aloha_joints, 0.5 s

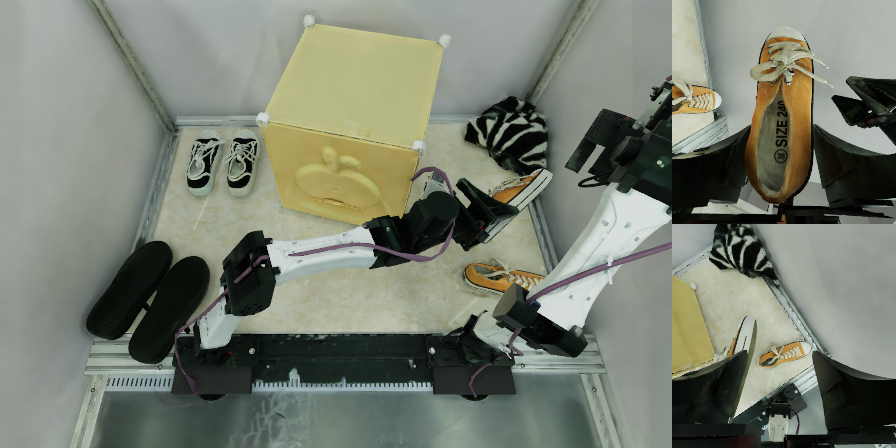R joints -37 80 122 -83 -2 -2, 225 -465 417, 63 -43 -65, -56 -83 0, 85. L joints -73 121 106 5 -10 -91, 196 -315 306, 48 -86 -17, 6 -16 99, 69. Camera -172 -5 945, 49 2 -87, 0 -100 -2
[-1.269, 2.113, 1.842, 0.082, -0.177, -1.593, 0.80, -0.650, 1.395, 2.131, -1.452, -0.034, -0.039, 0.99]

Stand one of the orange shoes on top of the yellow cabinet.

[-1.290, 1.921, 1.908, -0.090, -0.537, -1.561, 0.33, -0.650, 1.395, 2.131, -1.452, -0.034, -0.039, 1.00]
